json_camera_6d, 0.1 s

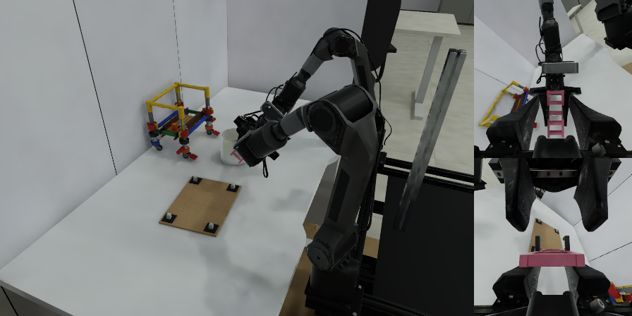R 18 -23 1033, -57 65 -51, -72 -69 -6, 37. L 60 -68 987, 13 -22 97, 72 69 6, 55. Camera 643, 0 -84 -55
{"right": {"position": [0.018, -0.023, 1.033], "rotation": [0.387, -0.331, -0.861, -0.724, -0.688, -0.061], "gripper": 0.037}, "left": {"position": [0.060, -0.068, 0.987], "rotation": [0.681, -0.689, -0.248, 0.721, 0.690, 0.064], "gripper": 0.055}}

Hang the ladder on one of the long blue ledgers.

{"right": {"position": [0.018, -0.023, 1.033], "rotation": [0.388, -0.331, -0.860, -0.723, -0.688, -0.061], "gripper": 0.030}, "left": {"position": [0.058, -0.061, 0.975], "rotation": [0.673, -0.700, -0.242, 0.729, 0.682, 0.054], "gripper": 0.056}}
